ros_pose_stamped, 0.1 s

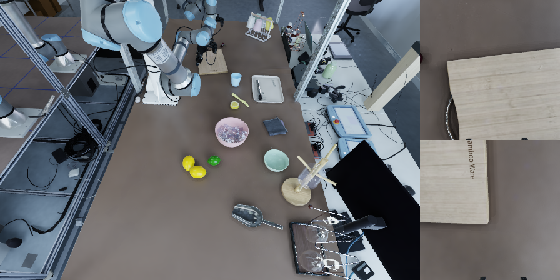R 238 188 143, -33 6 -94, 16 -98 -12, 40. L 323 502 139, 0 -1 -100, 8 -100 1, 56. Camera 421 -1127 1002, -4 57 -82, 100 7 0
right_pose: {position: {x: 0.2377, y: 0.1880, z: 0.1430}, orientation: {x: -0.981, y: -0.090, z: 0.164, w: 0.047}}
right_gripper: {position: 0.0403}
left_pose: {position: {x: 0.3234, y: 0.5017, z: 0.1386}, orientation: {x: 0.999, y: 0.039, z: 0.000, w: 0.005}}
left_gripper: {position: 0.0562}

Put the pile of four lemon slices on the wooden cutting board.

right_pose: {position: {x: 0.2512, y: 0.1200, z: 0.1819}, orientation: {x: -0.984, y: -0.095, z: 0.147, w: 0.040}}
right_gripper: {position: 0.0763}
left_pose: {position: {x: 0.3427, y: 0.4402, z: 0.1810}, orientation: {x: 1.000, y: 0.005, z: 0.000, w: 0.005}}
left_gripper: {position: 0.0778}
